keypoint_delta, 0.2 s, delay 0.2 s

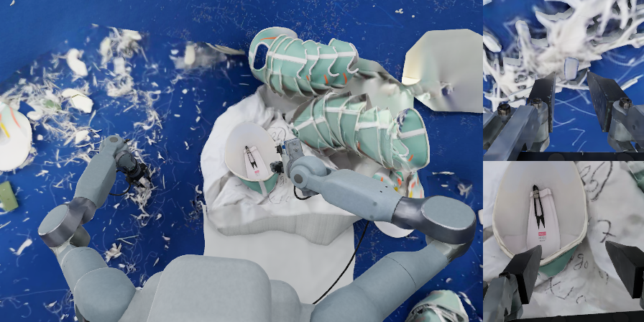R 145 1267 408, -13 91 40, 95 1 30, 60. L -371 1502 389, 16 98 -14, 65 0 76, 28. Camera 1529, 1 95 31, 100 -1 0

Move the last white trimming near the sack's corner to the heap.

R500500500496500499505500502 L539489497502500502495500496
